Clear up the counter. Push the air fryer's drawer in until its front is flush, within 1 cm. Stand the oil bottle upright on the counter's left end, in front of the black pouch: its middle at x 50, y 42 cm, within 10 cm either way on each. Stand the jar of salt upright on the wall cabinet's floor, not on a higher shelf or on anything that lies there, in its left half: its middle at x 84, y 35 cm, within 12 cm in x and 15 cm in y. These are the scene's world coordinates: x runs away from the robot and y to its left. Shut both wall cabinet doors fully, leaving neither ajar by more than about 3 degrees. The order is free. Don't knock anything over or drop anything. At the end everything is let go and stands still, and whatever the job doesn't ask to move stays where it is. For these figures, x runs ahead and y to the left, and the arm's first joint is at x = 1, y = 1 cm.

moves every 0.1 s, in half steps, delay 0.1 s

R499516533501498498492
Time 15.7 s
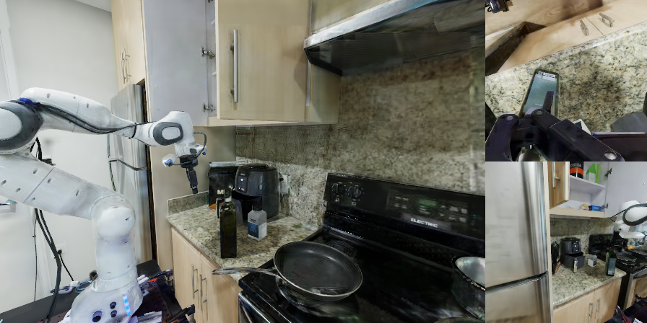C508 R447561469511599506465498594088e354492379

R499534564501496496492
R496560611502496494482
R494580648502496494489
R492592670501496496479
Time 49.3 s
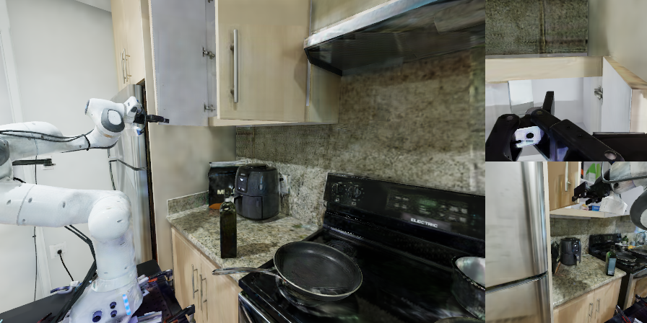C508 R401479532566516573426497567088e327518385

R671498429498508491500
R681498438496510491500
R686498458496508491500
R691498476496508493500
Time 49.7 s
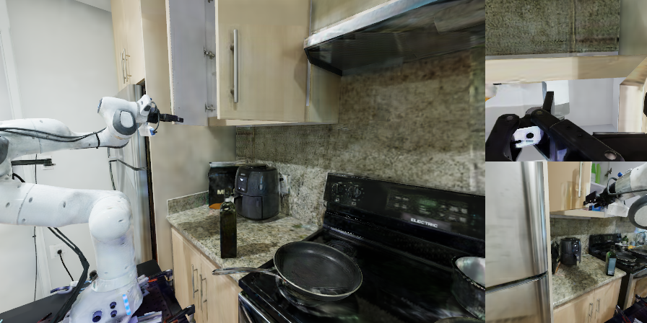C508 R426479520571515569431496572088e330513384

R696498498494508492500
R700496514494508492500
R702496534494508492500
R702494550494508492500
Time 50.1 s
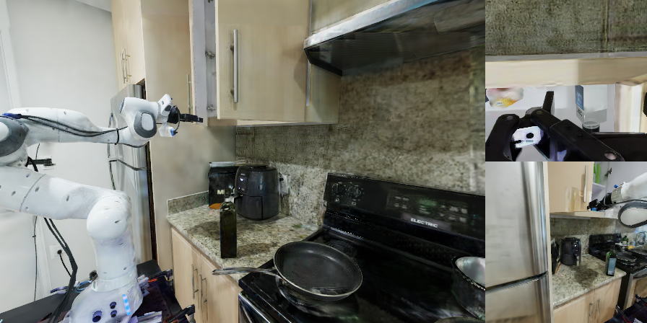C508 R453480517575515564435496576088e338501393

R697492569494508492500
R694490585495508495500
R673488594495508495500
R654486595498506493500
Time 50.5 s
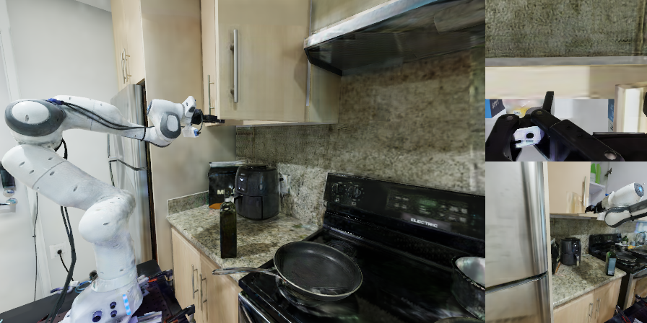C508 R480481523580516558442498581088e350490410

R624482591500502494500
R599480586502498494500
R571478574502496494500
R551476564504494495500
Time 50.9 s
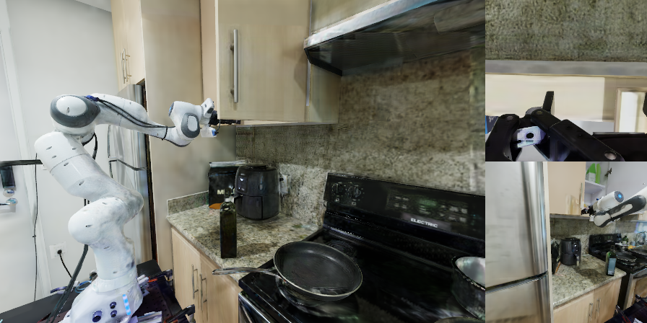C508 R497482532582516554445500583088e362485425

R533478553504494495500
R521480543504494495500
R512482532504494495500
R507482527502494494500
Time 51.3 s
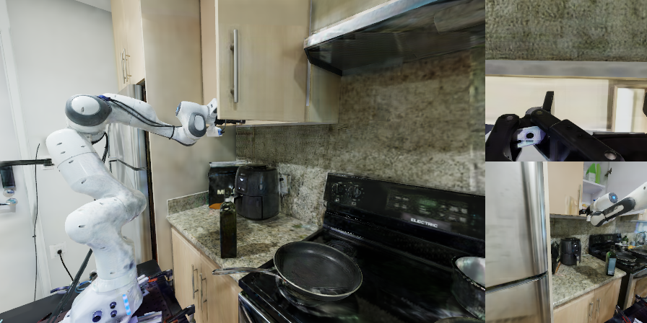C508 R501481536582516555445500583088e367484430

R504484522502494494500
R502486521502494494500
R503486519502494494500
R503486519502494494500
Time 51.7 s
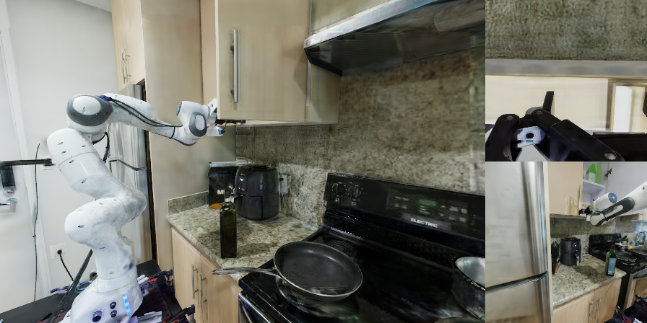C508 R501480536582516555444500583088e368484430

R503490518503496497500
R505492512
R502496507
R501498502
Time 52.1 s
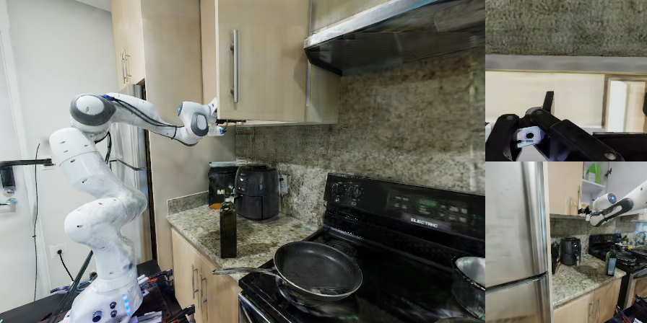C508 R502479538581514557443500582088e369483430

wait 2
R468494481
R439490458
R402486419498498501500
R377488383495498503500
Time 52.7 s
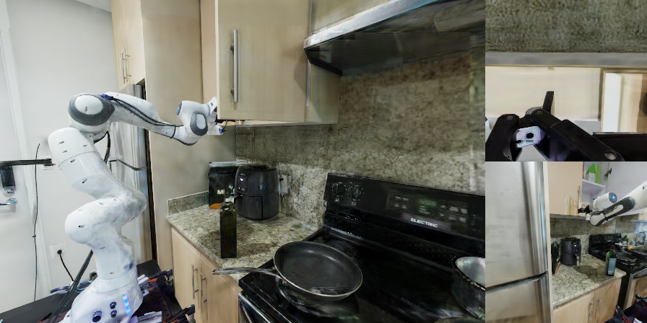C508 R497476537580512559441499581088e366483424

R387500340488496507487
R408512308482494512487
R430522288479490515478
R446532284478486519488
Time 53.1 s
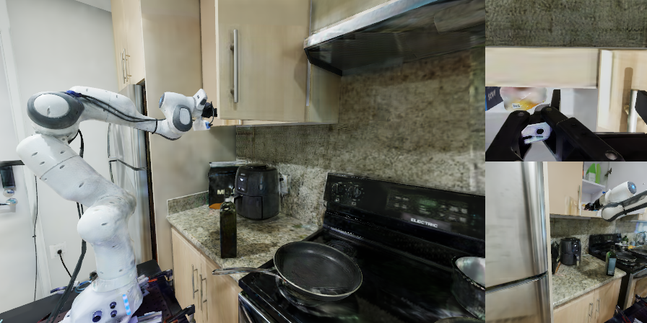C508 R484472516578517560439501579075e357486402

R447538286480482521478
R445542294480478521487
R440544298480476521478
R436544304480474521487
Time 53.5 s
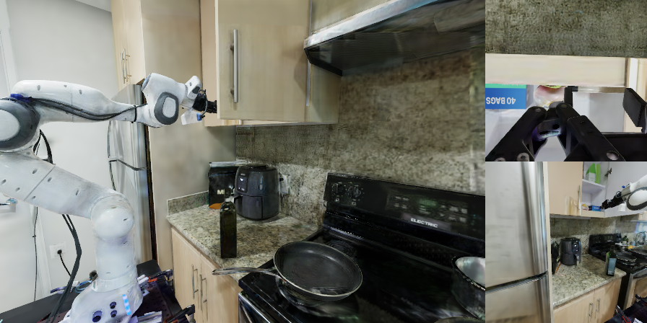C508 R481472485573529562434503575052e353496375

R435546308480472521478
R436546314480470521485
R436544320481470522477
R439538325482468520484
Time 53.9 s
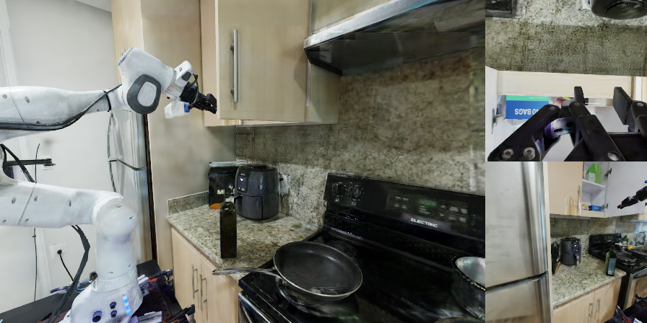C508 R475474454565541564429503570027e349511358

R443532331482466520481
R449530332482466520490
R471528342484466519485
R490526350487468517494
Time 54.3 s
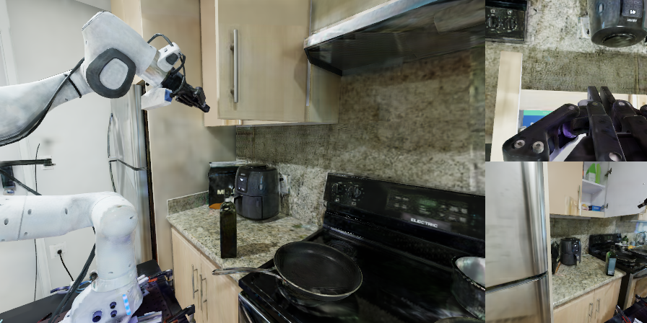C508 R469475425557551564424502565007e348521351

R522526367490470514493
R548526380492472512500
R574524400493474509500
R590524415496476507500
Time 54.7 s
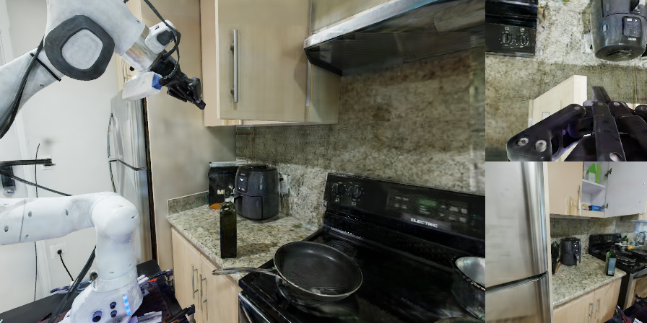C508 R474475402553554565422501562000e354523346

R596522475494478507500
R594522526494480507500
R582522573494480507500
R573520595495484505500
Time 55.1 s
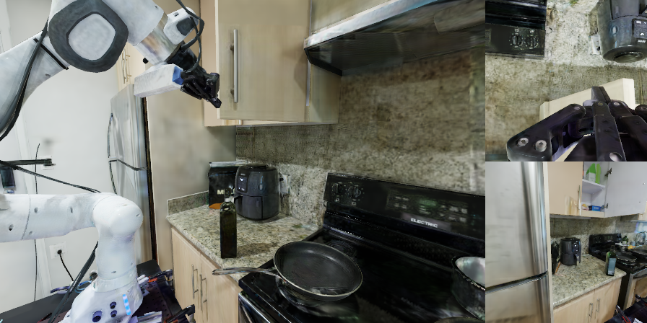C508 R487475397550555567420501560000e363518343

R547522592495486505500
R523524581496486505500
R496522574501488504500
R478520571503488505500
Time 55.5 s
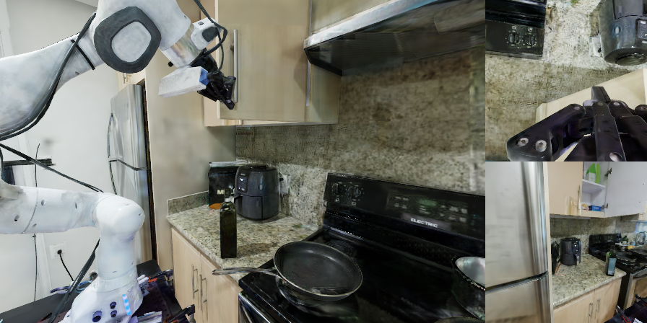C508 R493475406550558565419503559000e367513345

R468522572505488505500
R465526573505488505500
R463530575507488506500
R458530576507488506500
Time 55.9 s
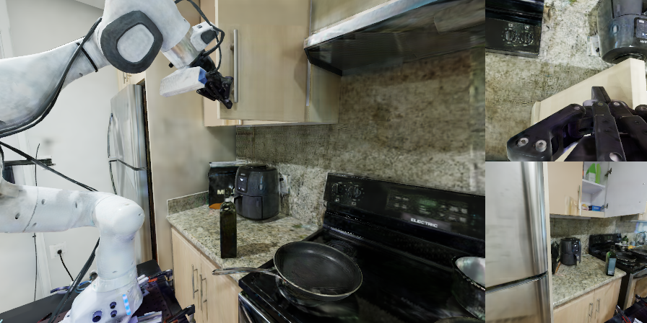C508 R490474413550558564419504559000e366512346

R450530590512488503500
R441530606514488502500
R430532638516490500500
R422534661519490499500
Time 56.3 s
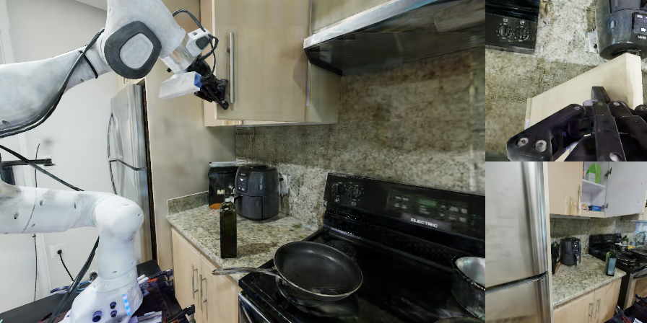C508 R486474422552555565420505560000e363512347

R421536686519492499500
R426538699519492499500
R440540708519494499500
R457540708518494501500
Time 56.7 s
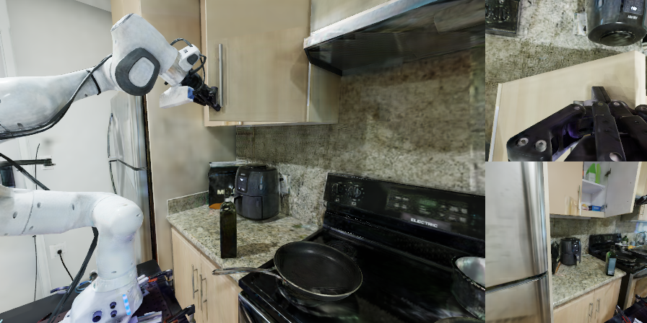C508 R477473448556547568421506562000e360511349

R480540706516494502500
R497538705516496502500
R516536704515496504500
R530536704513496504500
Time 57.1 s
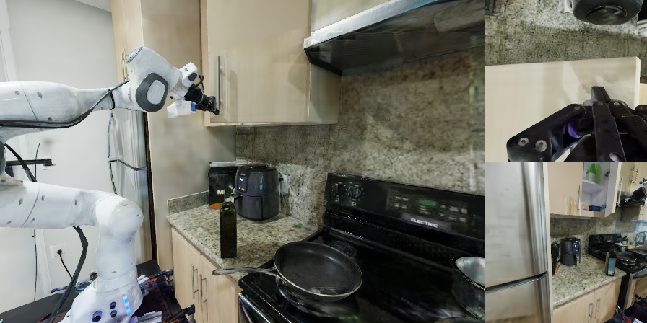C508 R475474476560539570423506563000e362502357

R551534699513498504500
R566532695513500504500
R583526685513500504500
R596520676513502504500
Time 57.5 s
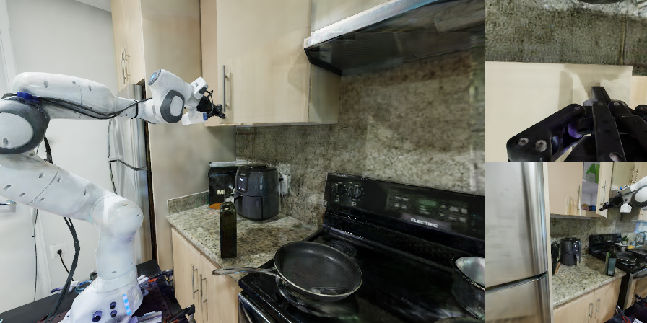C508 R482476504561532572423505563000e371488373

R599514652514504502500
R598510633515506500500
R587508605512506501500
R578504586507504504500
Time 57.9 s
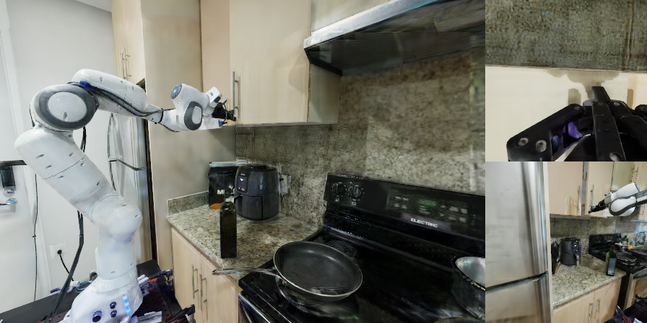C508 R495478524563526573424504565000e383478392

R563500563505502505500
R550496545505500505500
R533496530505500505500
R522498517505500505500
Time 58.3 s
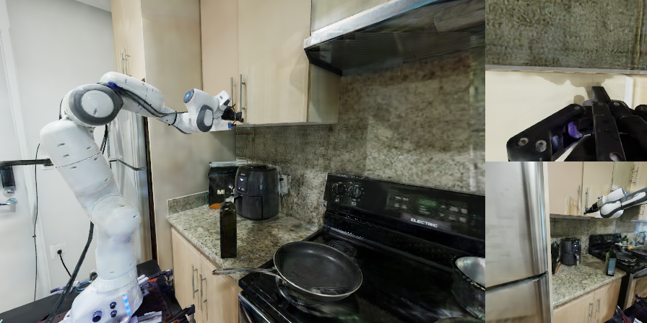C508 R503478533564526572425503566000e391476402

R512500508505500505500
R506502502503500505500
R502502499503500505500
R501504498503500505500
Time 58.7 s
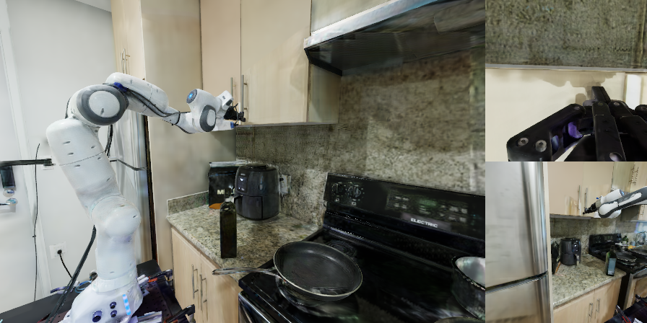C508 R504478534564525572425503566000e392476404

R501504496503500505500
R501504496503500505500
R501504496503500505500
R501504496503500505500
R479494471503500505500
R457486446503500505500
R424486406502504507500
R397496370501510511500
R398540353499528518514
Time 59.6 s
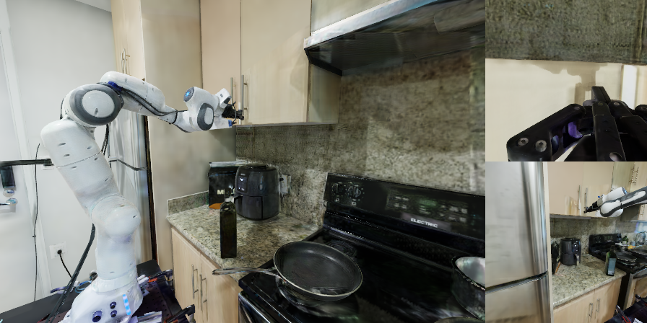C508 R500475528565524572425502567000e384477400

R403584348495542524512
R419632357492554529518
R436658366489562530509
R446664367489566530517
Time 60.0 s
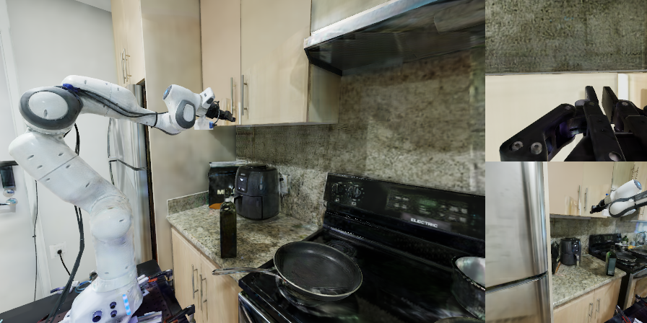C508 R488484512575532557441496580021e362484398

R451658364492568529510
R451648362494568529518
R449642361494568528509
R448638365497568526517
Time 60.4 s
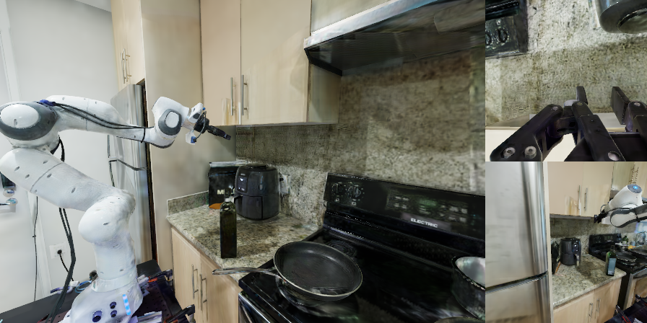C508 R483506498583546530469495595040e342496405

R447636369497568524509
R447636371497568524518
R449636371499568525509
R449628378499564525516
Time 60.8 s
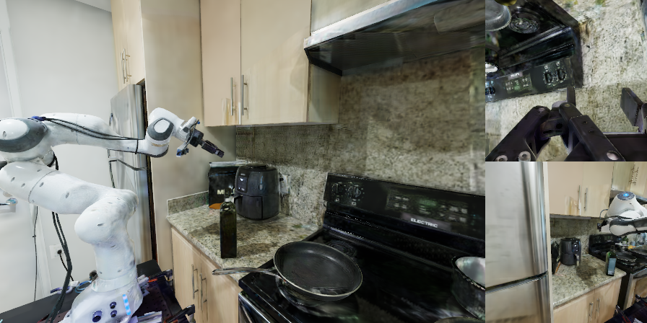C508 R477526483582557500502497600058e331507411

R451624385500562523508
R456604403500552521510
R460588418501542517500
R470558444504528514500
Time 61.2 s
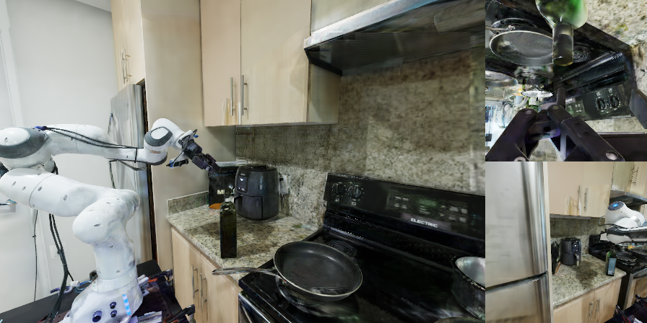C508 R473541470574563477529501596070e327513415

R475536462506518510500
R478522473506510508500
R479518480506506508500
R480516482506506508500
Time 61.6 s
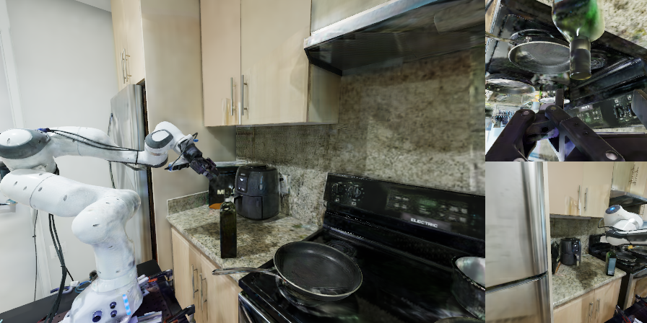C508 R472543468572564473534501594070e326515417

R480516482506506508500
R484512483505504505500
R489508487
R494504492
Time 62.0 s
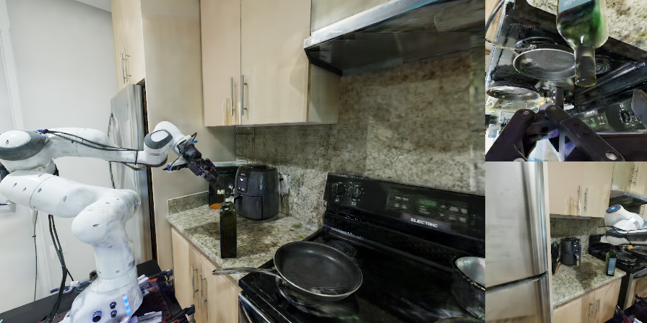C508 R470545466569567473537500593070e325516416

R495502496
hold
hold
hold
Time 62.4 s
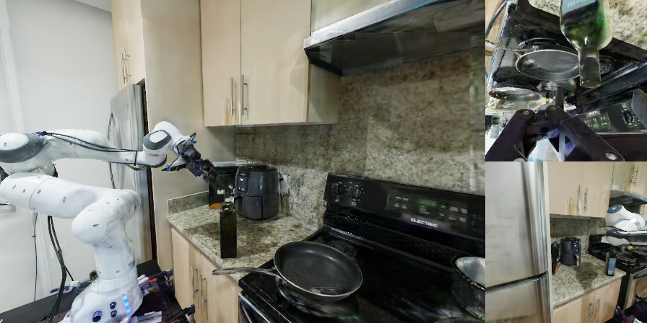C508 R469545465570567473537500593070e324517416

hold
hold
hold
hold
